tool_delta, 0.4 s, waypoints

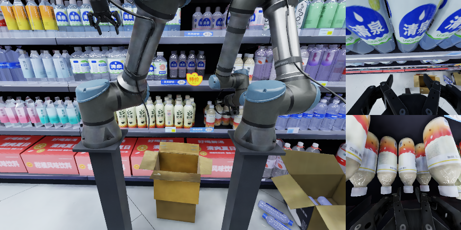R 326 383 1098, -21 41 89, -97 -1 -23, 47. L -330 -43 958, 4 89 45, 100 -2 -5, 88. Camera 561, 0 40 92, 100 0 0

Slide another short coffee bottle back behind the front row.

R502467461518500508501
